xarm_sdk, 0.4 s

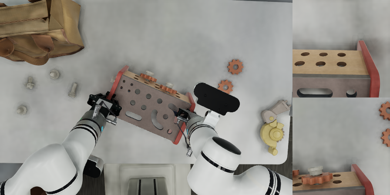R 353 -123 172, 5 -6 -100, -40 -92 4, 13. L 402 109 173, 28 -12 -95, 40 92 0, 13. Camera 489 4 858, -13 0 -99, 0 -100 0
right.set_servo_cartesian([353.1, -122.9, 172.3, 177.9, -4.0, -23.5])
right.set_gripper_position(179)
left.set_servo_cartesian([402.0, 108.5, 172.7, 180.0, 17.8, 156.4])
left.set_gripper_position(178)

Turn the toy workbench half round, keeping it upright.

right.set_servo_cartesian([401.2, -119.8, 173.8, 178.1, -3.8, -7.2])
right.set_gripper_position(0)
left.set_servo_cartesian([381.6, 115.5, 174.6, 180.2, 17.8, 172.5])
left.set_gripper_position(0)
